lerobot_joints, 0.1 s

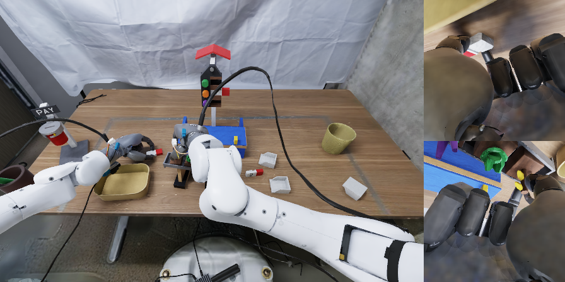R joints -34 -17 -69 -120 -68 -63 41, 436 151 136, 3 26 -97, -99 11 0, 7, tips -63 -157 215, -64 -171 216, -31 -144 124, -10 -148 122, 4 -150 110. L joints 50 59 36 -92 14 3 7, 541 274 9, 19 -43 -88, 94 34 4, 21, tips -48 146 224, -48 177 225, -23 143 133, -4 147 129, 10 155 118. Camera 42 15 612, 69 3 -73, 3 -100 -1
{"right_j1.pos": -33.9, "right_j2.pos": -17.3, "right_j3.pos": -69.4, "right_j4.pos": -119.9, "right_j5.pos": -68.3, "right_j6.pos": -63.2, "right_j7.pos": 40.5, "right_grip.pos": 7, "right_thumb_x.pos": -62.6, "right_thumb_y.pos": -157.0, "right_thumb_z.pos": 215.4, "right_index_x.pos": -63.5, "right_index_y.pos": -171.3, "right_index_z.pos": 216.1, "right_middle_x.pos": -31.4, "right_middle_y.pos": -143.9, "right_middle_z.pos": 124.0, "right_ring_x.pos": -9.9, "right_ring_y.pos": -148.0, "right_ring_z.pos": 121.6, "right_little_x.pos": 4.5, "right_little_y.pos": -149.5, "right_little_z.pos": 110.3, "left_j1.pos": 50.4, "left_j2.pos": 59.0, "left_j3.pos": 35.8, "left_j4.pos": -92.2, "left_j5.pos": 13.7, "left_j6.pos": 2.9, "left_j7.pos": 7.3, "left_grip.pos": 22, "left_thumb_x.pos": -48.5, "left_thumb_y.pos": 145.5, "left_thumb_z.pos": 224.1, "left_index_x.pos": -47.7, "left_index_y.pos": 176.5, "left_index_z.pos": 225.1, "left_middle_x.pos": -22.8, "left_middle_y.pos": 143.4, "left_middle_z.pos": 133.0, "left_ring_x.pos": -3.7, "left_ring_y.pos": 147.4, "left_ring_z.pos": 129.4, "left_little_x.pos": 10.5, "left_little_y.pos": 154.6, "left_little_z.pos": 117.5}

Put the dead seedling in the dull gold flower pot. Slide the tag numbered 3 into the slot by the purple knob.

{"right_j1.pos": -33.7, "right_j2.pos": -17.3, "right_j3.pos": -69.4, "right_j4.pos": -120.3, "right_j5.pos": -68.4, "right_j6.pos": -63.3, "right_j7.pos": 40.9, "right_grip.pos": 0, "right_thumb_x.pos": -63.1, "right_thumb_y.pos": -156.2, "right_thumb_z.pos": 215.8, "right_index_x.pos": -63.3, "right_index_y.pos": -170.7, "right_index_z.pos": 215.8, "right_middle_x.pos": -31.4, "right_middle_y.pos": -143.9, "right_middle_z.pos": 124.0, "right_ring_x.pos": -9.9, "right_ring_y.pos": -148.0, "right_ring_z.pos": 121.6, "right_little_x.pos": 4.5, "right_little_y.pos": -149.5, "right_little_z.pos": 110.3, "left_j1.pos": 50.3, "left_j2.pos": 59.3, "left_j3.pos": 35.5, "left_j4.pos": -92.9, "left_j5.pos": 13.4, "left_j6.pos": 3.5, "left_j7.pos": 6.4, "left_grip.pos": 0, "left_thumb_x.pos": -48.5, "left_thumb_y.pos": 145.5, "left_thumb_z.pos": 224.1, "left_index_x.pos": -47.7, "left_index_y.pos": 176.4, "left_index_z.pos": 225.1, "left_middle_x.pos": -22.8, "left_middle_y.pos": 143.4, "left_middle_z.pos": 133.0, "left_ring_x.pos": -3.7, "left_ring_y.pos": 147.4, "left_ring_z.pos": 129.4, "left_little_x.pos": 10.5, "left_little_y.pos": 154.6, "left_little_z.pos": 117.5}
